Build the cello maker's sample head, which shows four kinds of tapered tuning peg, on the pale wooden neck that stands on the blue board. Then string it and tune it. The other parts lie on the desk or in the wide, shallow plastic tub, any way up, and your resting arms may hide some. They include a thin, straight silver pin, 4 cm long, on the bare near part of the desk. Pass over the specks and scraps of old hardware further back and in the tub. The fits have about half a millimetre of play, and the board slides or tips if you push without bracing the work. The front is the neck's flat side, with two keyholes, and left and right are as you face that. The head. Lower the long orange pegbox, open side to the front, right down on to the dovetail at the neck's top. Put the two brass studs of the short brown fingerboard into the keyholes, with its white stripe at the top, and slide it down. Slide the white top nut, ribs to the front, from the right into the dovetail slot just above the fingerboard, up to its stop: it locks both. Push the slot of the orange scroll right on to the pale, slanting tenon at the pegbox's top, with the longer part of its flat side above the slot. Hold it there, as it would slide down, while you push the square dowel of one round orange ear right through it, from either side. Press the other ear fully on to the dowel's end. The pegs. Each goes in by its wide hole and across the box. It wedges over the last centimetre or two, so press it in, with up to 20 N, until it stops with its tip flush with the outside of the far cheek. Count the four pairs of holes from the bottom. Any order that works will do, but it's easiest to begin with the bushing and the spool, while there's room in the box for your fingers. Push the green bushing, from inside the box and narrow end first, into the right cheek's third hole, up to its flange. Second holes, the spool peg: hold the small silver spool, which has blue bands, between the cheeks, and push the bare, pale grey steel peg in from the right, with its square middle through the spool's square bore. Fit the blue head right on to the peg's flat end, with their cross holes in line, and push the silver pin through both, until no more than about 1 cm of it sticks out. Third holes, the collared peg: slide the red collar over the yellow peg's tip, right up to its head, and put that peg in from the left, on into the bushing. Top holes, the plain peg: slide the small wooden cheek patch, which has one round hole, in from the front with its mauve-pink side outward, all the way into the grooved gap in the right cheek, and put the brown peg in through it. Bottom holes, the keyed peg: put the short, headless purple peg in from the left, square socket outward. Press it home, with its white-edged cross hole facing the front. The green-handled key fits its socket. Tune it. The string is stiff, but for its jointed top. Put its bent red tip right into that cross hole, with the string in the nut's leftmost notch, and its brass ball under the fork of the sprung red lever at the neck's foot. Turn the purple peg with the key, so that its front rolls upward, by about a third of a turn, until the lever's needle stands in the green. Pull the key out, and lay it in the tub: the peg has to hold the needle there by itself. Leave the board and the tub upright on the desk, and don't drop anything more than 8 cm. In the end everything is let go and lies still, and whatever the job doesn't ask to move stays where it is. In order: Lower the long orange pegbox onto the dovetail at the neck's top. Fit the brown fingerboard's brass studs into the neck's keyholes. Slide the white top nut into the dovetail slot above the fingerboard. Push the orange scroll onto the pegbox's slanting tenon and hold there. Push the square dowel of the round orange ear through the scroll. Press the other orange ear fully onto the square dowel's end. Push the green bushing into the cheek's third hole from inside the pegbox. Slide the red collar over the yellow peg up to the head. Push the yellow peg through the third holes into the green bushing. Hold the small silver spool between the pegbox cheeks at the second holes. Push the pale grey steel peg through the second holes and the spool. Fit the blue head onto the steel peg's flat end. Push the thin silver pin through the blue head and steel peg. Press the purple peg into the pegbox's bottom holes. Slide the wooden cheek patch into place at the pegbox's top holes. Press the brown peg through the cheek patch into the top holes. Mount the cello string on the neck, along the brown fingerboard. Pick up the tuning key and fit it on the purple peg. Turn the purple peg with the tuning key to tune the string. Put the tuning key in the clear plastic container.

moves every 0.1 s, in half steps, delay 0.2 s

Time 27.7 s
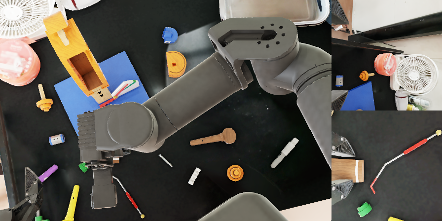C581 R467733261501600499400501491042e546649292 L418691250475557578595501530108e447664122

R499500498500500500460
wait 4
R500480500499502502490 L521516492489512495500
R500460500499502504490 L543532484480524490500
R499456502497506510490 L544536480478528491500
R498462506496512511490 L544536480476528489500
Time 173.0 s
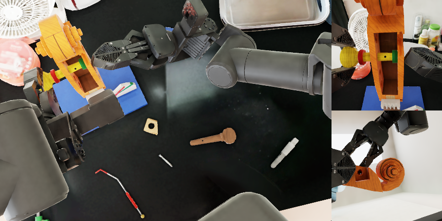C581 R465672302417457465457511590001e583667284 L440677292471570565529572437039e411589211

R500502500501500498505 L502498501502500501490
R501502502501502498505 L500498500
hold
hold
hold
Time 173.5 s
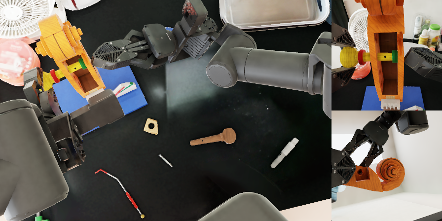C581 R465672302416458465457511590001e583667284 L440677292470570565529572437039e412588211

hold
L500500500500500500514
L500500500500500500512
L500500500500500500510
hold
hold
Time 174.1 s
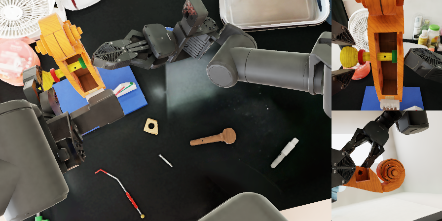C581 R465673302416458465457511590001e583667284 L440676292471569566529572437049e412587210

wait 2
R519506508 L505484485
R537514516502500499500 L512468468
R547522523 L510468467503494497500
R548524527 L505480470506490495500
R528516517 L495502469507484490486
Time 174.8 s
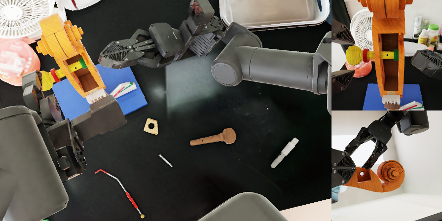C581 R469674303416458464456510589001e585666284 L442673288470570565530572437049e411586208

R510508509 L487518469506478487486
L478538468507472483489
L475550472508470481500
L475558467506468479500
L475554467506466479500
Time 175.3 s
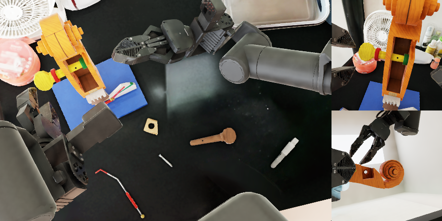C581 R474677306416459465457511590001e587667283 L439675281466568565548572450037e408589204

L476554468505466478500
L478552470505468478500
L477550472505466478500
L477550474505466478500
L478548475505466478500
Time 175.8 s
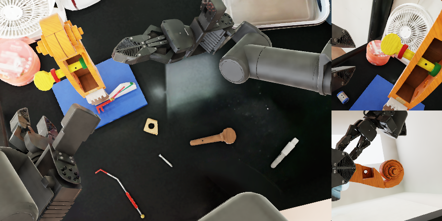C581 R474677306416459465457510590001e587667283 L433687275460570559572564473036e402600197

L476546476504466480500
L478546477502468480500
L480546477501466477500
L482542478501466477500
L481540480502466480500
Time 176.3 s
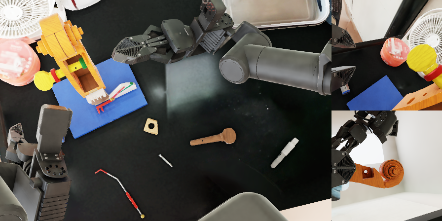C581 R474677306416459465457510590001e587667283 L427698269458576549588547502036e398610190

L482540482500466479500
L484540483500466479500
L485534487500466479500
L486534485501466477500
L485532489500466479500
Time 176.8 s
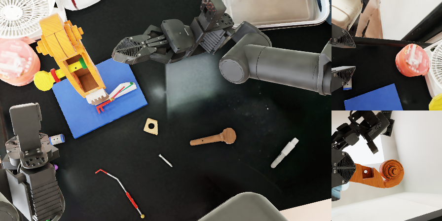C581 R474677306416459465457510590001e587667283 L424706266459582539591532527036e397616186

L487532488498466479500
L490530493498466479500
L488528492500466481500
L490526493500466481500
L492526491498466480500
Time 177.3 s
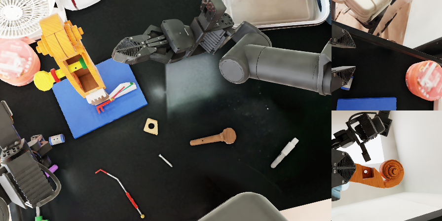C581 R474677306416459465457510590001e587667283 L421714263466590527582514556036e397620183

L493522496498466480500
L494522498498466480500
L494520498498466480500
L496518499495466482500
L498516501495466482500
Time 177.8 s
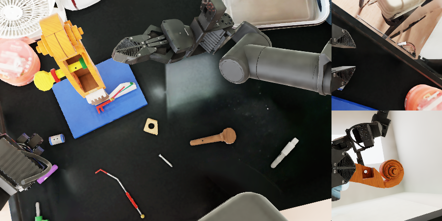C581 R474677306416459465457510590001e587667283 L420719262476596517565503576036e397622183

L501514504497466482500e503522505
L501512504497464482500e501524502
L504512501495464482500
L505510506495466484500
L508508509495466484500
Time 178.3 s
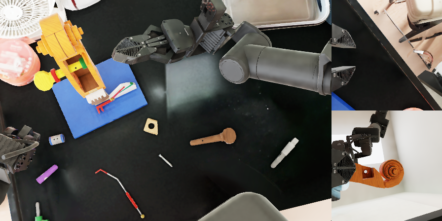C581 R474677306416459465457510590001e587667283 L420723262490599507535497594036e398626185

L510504509496464484500
L512502510496464484500e504534499
L517498512497466482500e505540497
L524498511496464480500
L528488513498468479500
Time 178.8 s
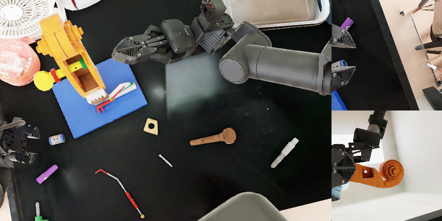C581 R474677306416459465457510590001e587667283 L423723264501600502507498600036e398630186

L529482515501472482500
L521490506500480485500
L522492503500488487500
L522490503501492490500
L520492504503492490500
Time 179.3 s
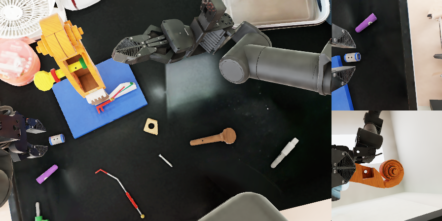C581 R474677306416459465457510590001e587667283 L428720267516599504482499598036e400638185

L516494501500494492500
L515494500500494494500
L514494502500496494500
L514494502500496494500e511528493
L514494502502494494500e511532491
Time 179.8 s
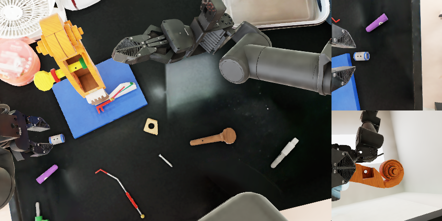C581 R474677306416459465457510590001e587667283 L432718268521597506477499597036e401642184

L510498501502496494500
L505502497
hold
hold
hold
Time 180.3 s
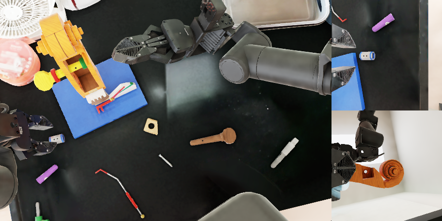C581 R474677306416459465457510590001e587667283 L434716269524597508475498597036e403646182

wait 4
L499524498498498499500
L497544497
L499540496
L501534496496500499500e518536497
L500530500e520542498
L507528498
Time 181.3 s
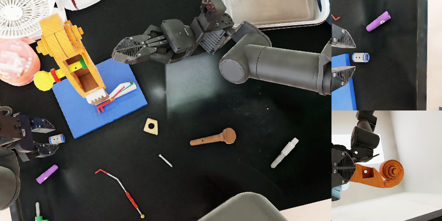C581 R474677306416459465457510590001e587667283 L433723268524597506474500597036e404649182

L504522499
L506518502
L506516502
L504510499e511518499
L502510501e511520497
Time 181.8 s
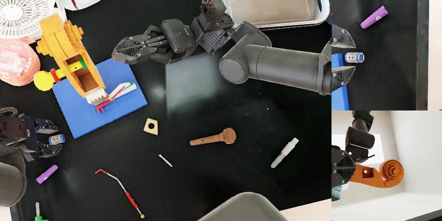C581 R474677306416459465457510590001e587667283 L434729268526596506474501597036e407655182

L506514502
L506516502
L504512501
L502508499500500500464
L502504501499500502464
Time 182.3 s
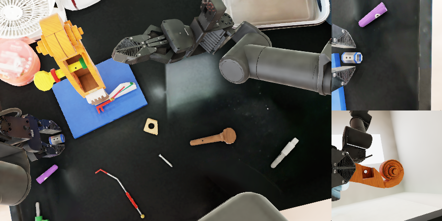C581 R474677306416459465457510590001e587667283 L435731268526596506474501597036e408657182

L502502501499500502474
L502502501500502500481
L500502500500502500481
L500502500500500500481
hold
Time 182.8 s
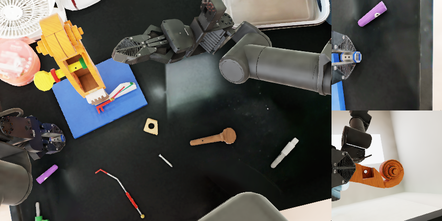C581 R474677306416459465457510590001e587666283 L435732268526597506475501597020e409658182

hold
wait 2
R528506490507496492531 L500488500
R556512480513494483531 L500476500
R566512483517494480524 L500470500
R565510480517494480509 L499466504
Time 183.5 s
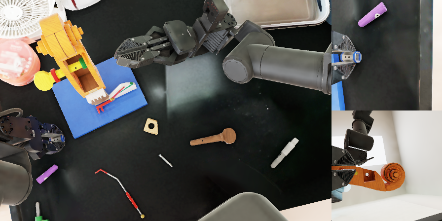C581 R479678304415465461456509589024e592663284 L435731268525597505474502597020e408657182

R565512478517494480500 L499464504
R567512481515494479500 L498464506
R565514480515492479500 L498476506
R567514479517492480500 L499488504
R565514480517494480500 L499494502
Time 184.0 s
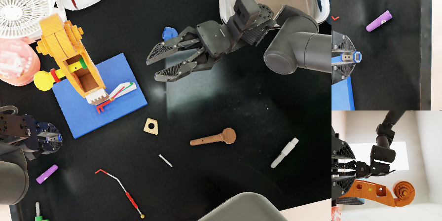C581 R494682299413484454452505588032e608653284 L435724268525597505474502597020e407655182

R565516480517494480500 L499494502
R567518479517494480500e551458478 L499496502
R565518480517494480500e547460475 L499496502
R565518480515494479500 L499496502
R567520481515494479500
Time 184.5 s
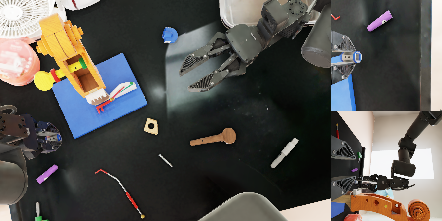C581 R510686294415508447447501585032e620641281 L435724268525597505474501597020e407655182

R565520480517494480500
R565522478517494480500
R565522478517494480500
R567524481515494479500
R565524480515494479500
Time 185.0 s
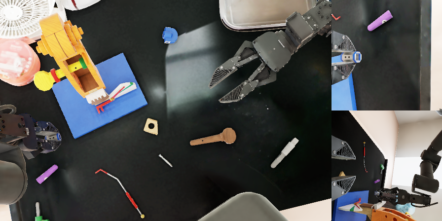C581 R528693288423532445442498581032e630629274 L435723268525597506474501597020e407655182

R565526480517494480500
R565526480517494480500
R565526480517494480500
R565528478515494479500
R565530478515494479500
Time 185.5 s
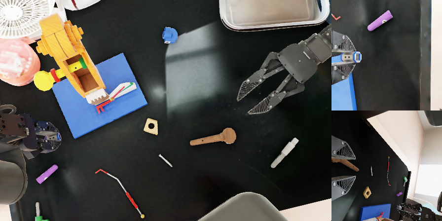C581 R545700283434553447437497577032e636619268 L435723268525597506474501597020e407655182

R565530478515494479500
R565530478514494481500
R565532478514494481500
R541520483510498488500
R540518485510498488500e502468488
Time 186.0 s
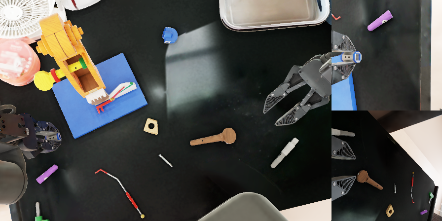C581 R559707278446569452432498573032e639611262 L435723268525597506474501597020e407655182

R554528481513494483500
R563532478512494481500
R541520483508496488500
R533516487507498490500
R531518488507498490500
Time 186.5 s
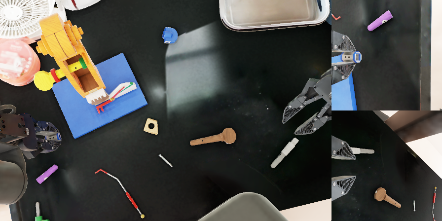C581 R572714275457580458429499570032e640604258 L435723268525597506474501597020e407655182

R531516487505498489500
R526514489505498491500
R521510492506498494500
R517508493504498495500
R512506493
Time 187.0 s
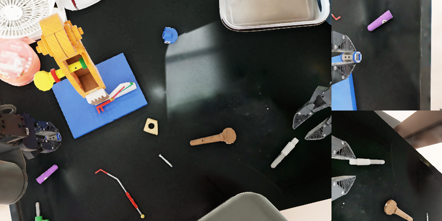C581 R579718272465586462428501569032e640600256 L435723268525597506474501597020e407655182

R512506495503500497500
R514506496504500495500
R512506493
R510506495503498497500
R507504496
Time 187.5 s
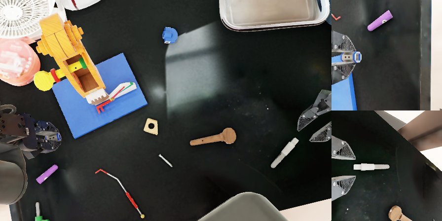C581 R582720271468588464427502568032e640599255 L435723268525597506474501597020e407655182

hold
hold
hold
R490514484
R481526473504500501500
R479522473
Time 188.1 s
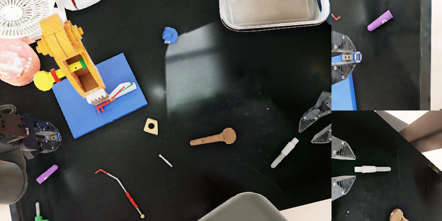C581 R583721271470589465427501568032e640599255 L435723268525597506474501597020e407655182

R484520476
R487522481502500501500
R488516484
R491514487
R492516491
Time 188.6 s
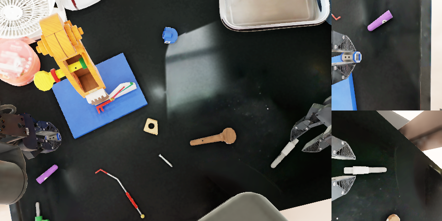C581 R579727265469589467427499568032e641601256 L435723268525597506474501597020e407655182

R492516491
R494508494
R495508496
R495510496
R494512494
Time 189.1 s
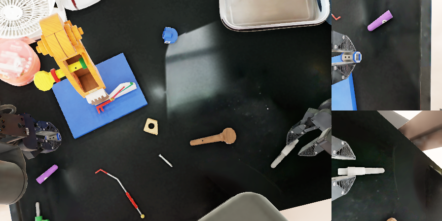C581 R578729264469589467427499568032e640603257 L435723268525597506474501597020e407655182

R495512494
R497508497
R499504498500500500468
R500502500500500500468
R500502500500500500477
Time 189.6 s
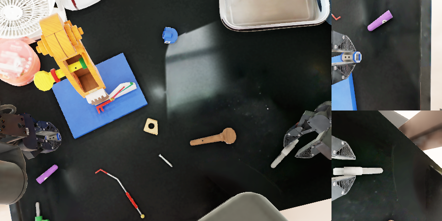C581 R577731263469589467427499568027e640604258 L435723268525597506474501597020e407655182

R500500500500500500484
R500500500500500500484
R500500500500500500484
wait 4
R495478503502500501490 L507492504515498507490
R493458504503500503490 L512484508530498511490
R479448514510502507490 L518484503534498512490
R467452519515502511490 L518486501534498512490
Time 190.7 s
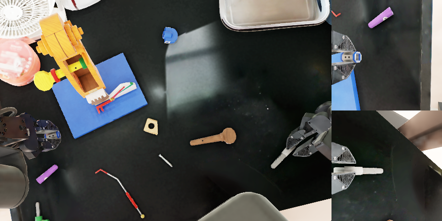C581 R576728263468589468427498568016e640602257 L435721270521596517473489596020e407655178

R453458525520502517490 L520484502534498512490e511512443
R444462531526502518490 L520484502532498512490e514514446
R440466532528504519490 L523486501531498509490
R436468531527504521490 L519486500530498511490
R456480520519502514490 L513492498519498508490
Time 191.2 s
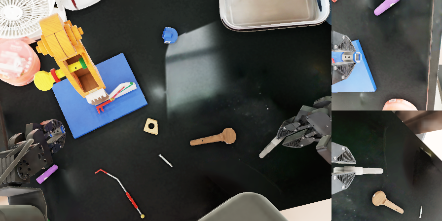C581 R566719269457589484430478568016e641596252 L439716273510589544474460588020e408655166

R456480520519502514490 L516494496519498506490
R445474529524504518490 L513486504529498509490
R457478518516502515490e498498506 L516496495517500505490
R455480518518500516490e496502511 L518496495517498507490
R444478525524502518490 L515484505528496511490
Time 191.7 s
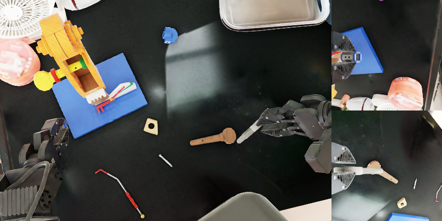C581 R552713277443582504438453563016e641596250 L442712274503576564477438575020e409655158

R454480515517502513490 L522496496519500506490
R454480513516502515490 L520498496517500505490
R444474527525502520490 L515484505526496510490e523524478
R454480515519500514490 L517494499517498505490e522524482
R454480515517502513490 L521498498517498505490
